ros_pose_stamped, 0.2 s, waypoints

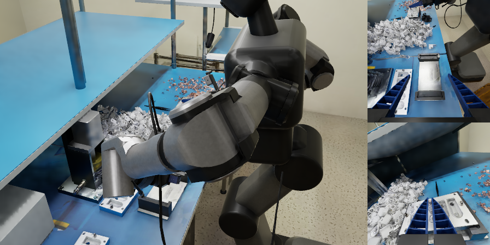R 319 -267 77, 98 0 -20, -7 -95 -31, 8. L 238 240 111, -5 -74 -67, -100 7 0, 102. Camera -49 917 755, 26 -81 -54, -95 -30 0
right_pose: {position: {x: 0.3194, y: -0.2669, z: 0.0770}, orientation: {x: -0.765, y: 0.126, z: -0.624, w: 0.101}}
right_gripper: {position: 0.0079}
left_pose: {position: {x: 0.2379, y: 0.2397, z: 0.1113}, orientation: {x: 0.621, y: -0.669, z: 0.279, w: 0.298}}
left_gripper: {position: 0.1019}

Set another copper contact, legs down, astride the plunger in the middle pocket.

right_pose: {position: {x: 0.3197, y: -0.2668, z: 0.0761}, orientation: {x: -0.770, y: 0.095, z: -0.627, w: 0.066}}
right_gripper: {position: 0.0014}
left_pose: {position: {x: 0.2371, y: 0.2397, z: 0.1114}, orientation: {x: 0.620, y: -0.670, z: 0.280, w: 0.298}}
left_gripper: {position: 0.1021}
